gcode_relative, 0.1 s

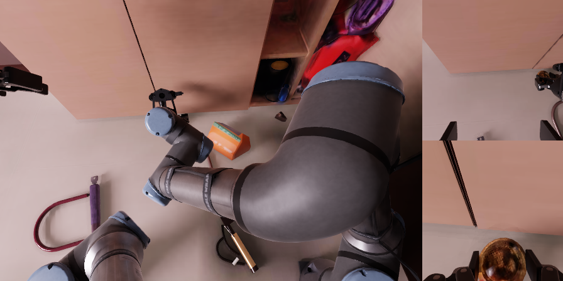R 551 163 38, 56 10 -82, 18 -98 0, 53. L 373 384 408, 47 -2 -88, 1 -100 3, 88. Camera 72 -8 754, 48 2 -88, 1 -100 -1

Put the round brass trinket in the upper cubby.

T1 G91 G1 X-2.1 Y-0.2 Z0.8 A0.0 B0.0 C0.0 S13.6
